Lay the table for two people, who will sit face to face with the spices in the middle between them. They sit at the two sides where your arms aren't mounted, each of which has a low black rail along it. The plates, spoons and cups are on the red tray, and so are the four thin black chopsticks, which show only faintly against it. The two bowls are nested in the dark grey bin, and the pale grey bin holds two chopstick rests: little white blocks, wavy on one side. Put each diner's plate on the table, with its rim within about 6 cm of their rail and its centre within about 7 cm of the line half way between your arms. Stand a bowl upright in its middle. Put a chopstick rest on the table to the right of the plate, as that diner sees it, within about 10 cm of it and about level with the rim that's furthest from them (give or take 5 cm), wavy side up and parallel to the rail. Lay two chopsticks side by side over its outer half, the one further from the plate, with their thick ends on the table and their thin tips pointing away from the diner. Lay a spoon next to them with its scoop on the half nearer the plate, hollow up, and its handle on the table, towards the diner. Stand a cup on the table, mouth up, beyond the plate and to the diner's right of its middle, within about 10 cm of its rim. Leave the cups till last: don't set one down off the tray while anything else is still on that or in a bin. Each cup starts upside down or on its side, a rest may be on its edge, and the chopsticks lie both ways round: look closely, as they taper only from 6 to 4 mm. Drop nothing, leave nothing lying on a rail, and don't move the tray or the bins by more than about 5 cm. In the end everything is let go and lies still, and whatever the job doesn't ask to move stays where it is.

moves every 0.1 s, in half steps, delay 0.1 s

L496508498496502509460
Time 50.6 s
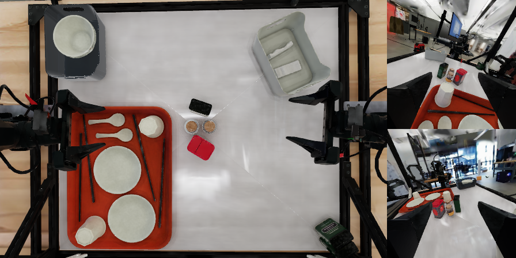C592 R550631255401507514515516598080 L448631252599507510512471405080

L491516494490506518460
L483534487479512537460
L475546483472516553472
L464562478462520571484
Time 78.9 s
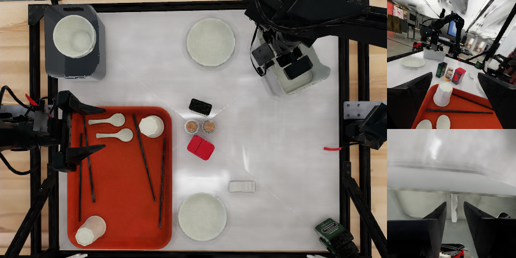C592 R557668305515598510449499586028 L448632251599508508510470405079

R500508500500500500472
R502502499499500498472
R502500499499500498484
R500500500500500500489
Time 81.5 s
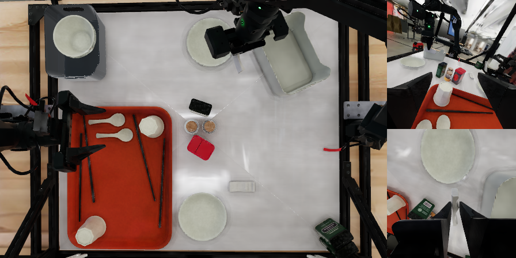C592 R521649296485596478597518515012 L448632251599508508510470405079

R431522484461598494500
R430524483458598489500
R428522484455596488500
R429522486451594486500
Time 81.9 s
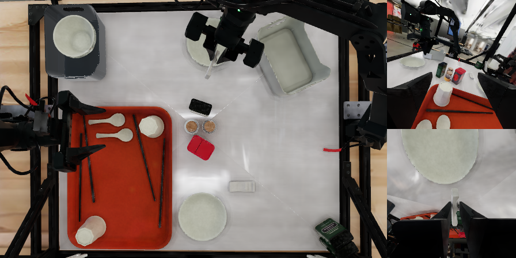C592 R509653293475591468588508453012 L448632251599508508510470405079

R431524484449592483500
R430522483447590479500
R430522483444588479500
R439526486449574480500
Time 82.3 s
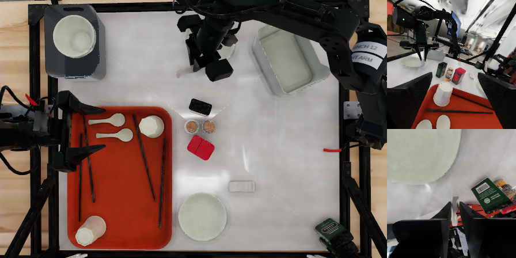C592 R495658291463583458541474412012 L448632251599508508510470405079

R450530492455560481500
R467534493473536487500
R481536496484520494500
R489532498494506499500
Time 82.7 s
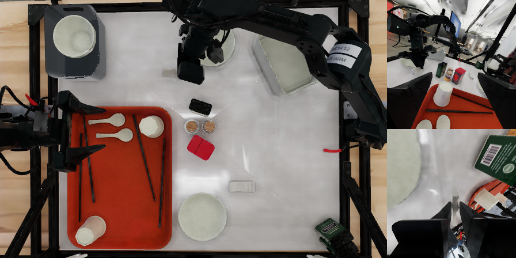C592 R486665289457577453503449414012 L448632251599508508510470405079

R491530496
R491518496
R492510498
R494506499
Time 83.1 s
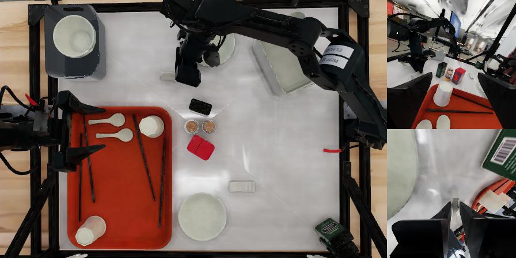C592 R484669288456576452502448415012 L448632251599508508510470405079

R499504498
hold
hold
hold
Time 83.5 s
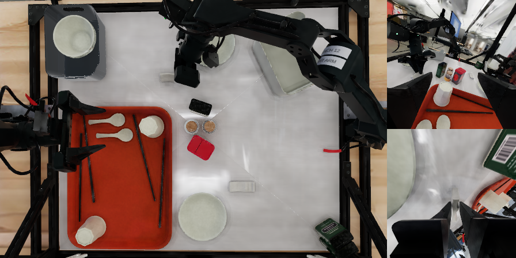C592 R484670288456576452502448415012 L448632251599508508510470405079

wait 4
R500500500500500500516
R500500500500500500516
R500500500500500500511
hold
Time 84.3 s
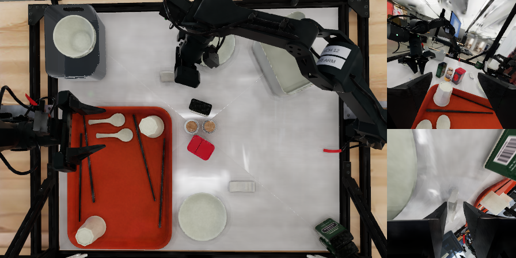C592 R484670288456576452502448415027 L448632251599508508510470405079

hold
hold
R499498503 L495500496493498507460
R499498506501500502500 L490500492485498514460
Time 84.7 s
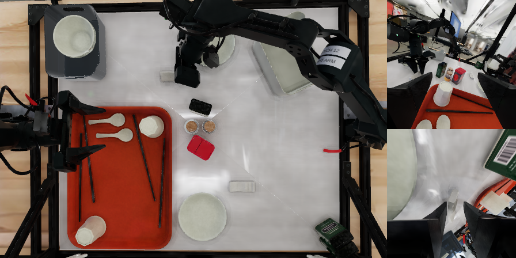C592 R484670288456576452502448415027 L448631251599508508510470405073

R499496513502500503500 L478504481467494530460
R500498519503502505500 L468506473452490544468
R499494524503502508500 L459508465442480558479
R499492524503502508500 L454510461439474565491
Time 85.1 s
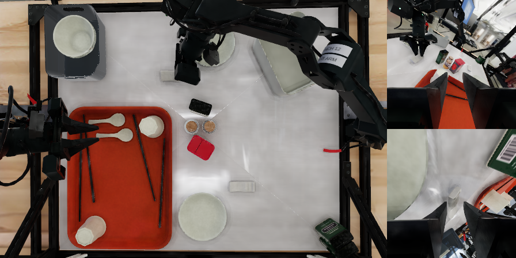C592 R484670291454576454502449414027 L443632247594534508525451416021

R501478523504500510500 L451518456440464566500
R502466518505500511500 L451528456443460567500
R511454507515492519500 L449538454448454568500
R521448496523484526500 L448546455455448571500
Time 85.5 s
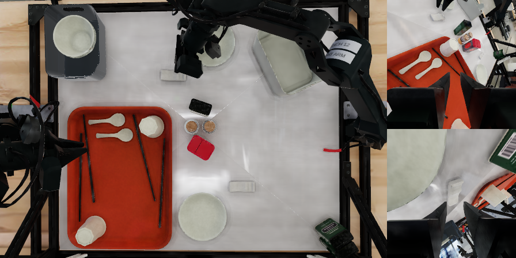C592 R484665294449574456506452412027 L433637238566575506567444451016

R539452480542470537540 L448562455464446570500
R553456471556460547540 L450572458471444566500
R564464462570454550540 L459582465481452557500
R567462460577452551520 L465584470488460548500
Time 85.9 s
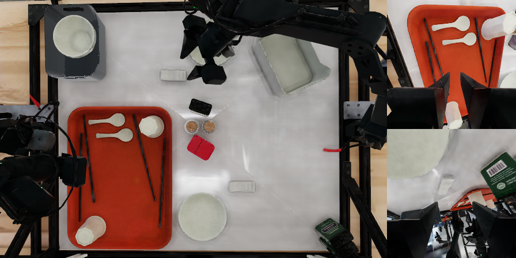C592 R493655290437569465536486408065 L423650229522598502597478493016

R570460461582454547508 L476564480494474532500
R570460461584456546500 L484544486497482521500
R569460459586458543500 L494522494498492508500
R569460459587460540500 L496508498
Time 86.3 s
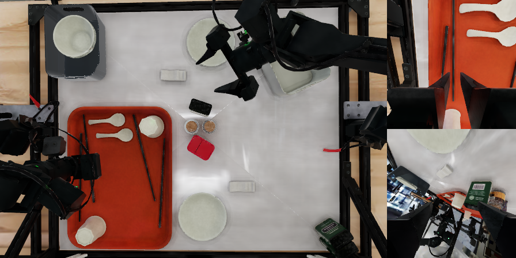C592 R507646282423561479557549434079 L418661225501600500599499511016

R569462459592464537500
R570462461593468535500
R569462459596470532500
R571466460596474529500
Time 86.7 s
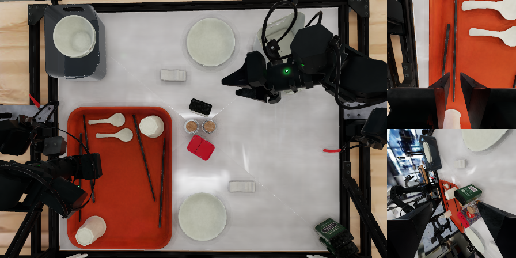C592 R520638273412547492548588494079 L418661225501600499599499512016

R570470458599478525500
R571474460600482524500
R572484461601488521500
R571490460601490521500
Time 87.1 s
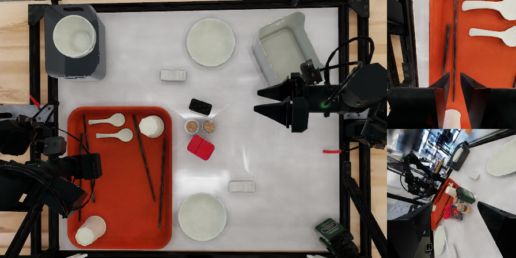C592 R535633264405531504527575560079 L418661225501600500599499512016

R565496464593496517500
R560500467586500512500
R544502477560502509500
R529502486539502506500
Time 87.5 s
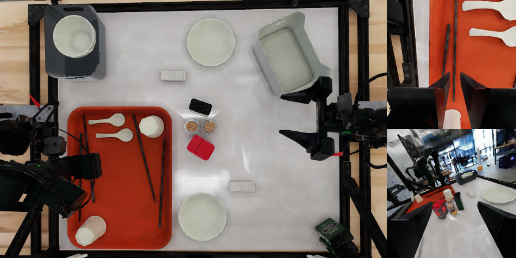C592 R547631257402512514517527595079 L418662225501600500599499512016

R512500493517500504500
R503500498
hold
hold
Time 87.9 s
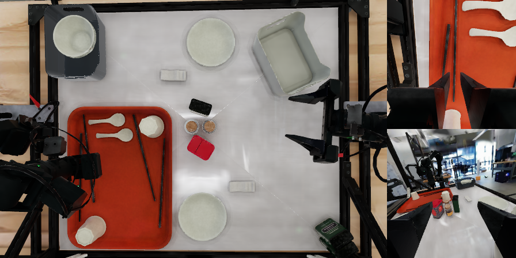C592 R549631256401508515516515597079 L418662225501600500599499512016

hold
hold
L503510501
L502518499
L502534496
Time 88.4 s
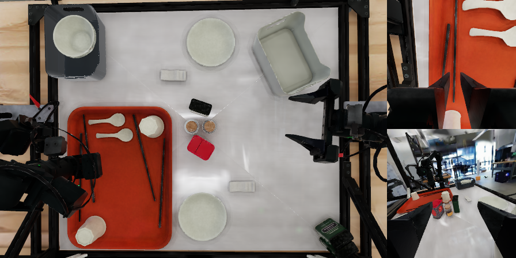C592 R550631256401507515516516597079 L418663225501600500599499512016

L504546495
L502546496501502502500
L502542499
L502528499
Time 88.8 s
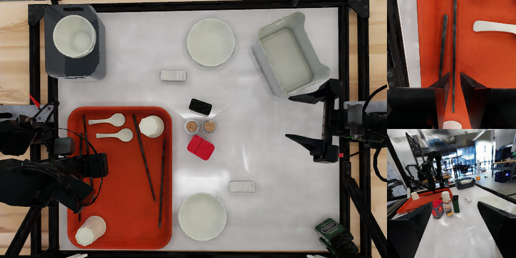C592 R550631256401507515516516597079 L418671225500600500599500511016

L500518500
L500506500
L500502500
L498502501500500500484
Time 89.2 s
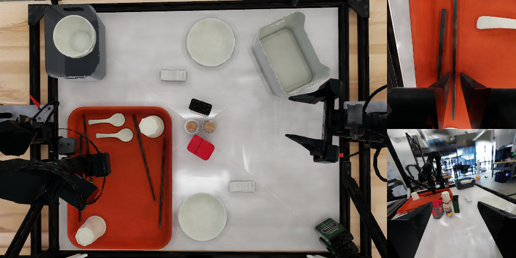C592 R550631256401507515516516597079 L419674224500600500599500511016

L498502501500500500484
L500502500500500500494
hold
hold
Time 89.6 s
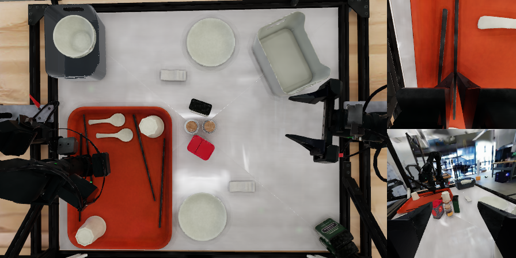C592 R550631256401507515516516597079 L418674224500600499599500511004

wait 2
L500496500
L498490501
L502474503502502499497
L504462507502506499497
L516458521502522499497
L526458533500538500497
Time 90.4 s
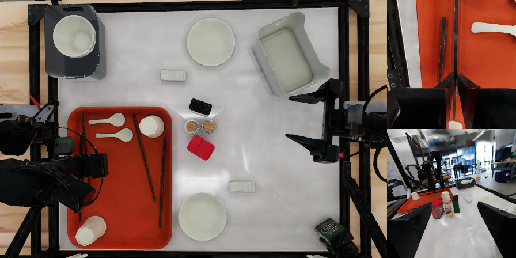C592 R550631256401507515516516597079 L419668226500600500600500507004

L538462549502558499497
L546468561502570499497
L550472568502578499497
L551476569502580499497
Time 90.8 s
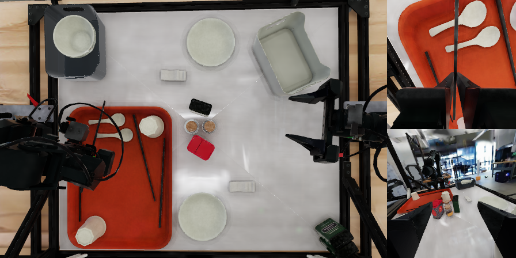C592 R550631256401507515516516597079 L427661236501600500594499467004

L552476571502584499497
L556474573502586499497
L558472577502590499497
L559472579502592499497
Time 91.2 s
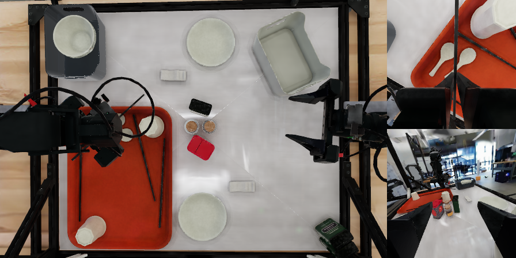C592 R550631256401507515516516597079 L438656251501600499560498420004

L561470582502594499497
L562470584503598501497
L563476585503600501497
L565482587502602499497
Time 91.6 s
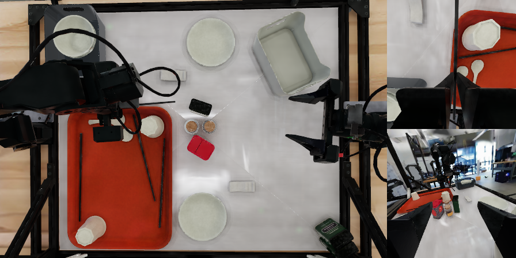C592 R550631256401507515516516597079 L450651267501600498498498400004

L567502590502604499497
L568518589502604499497
L567540588502604499497
L568552589502604499497
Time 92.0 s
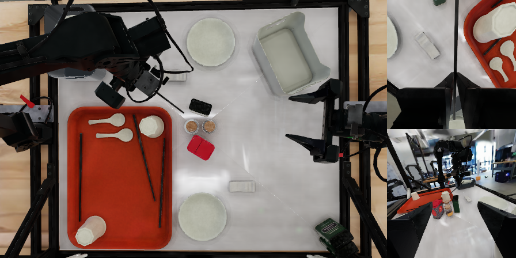C592 R550631256401507515516516597079 L464653285500600497432498427004

L565558587502598499497
L561558582502594499497
L546554561502568499497
L536548541502550499497
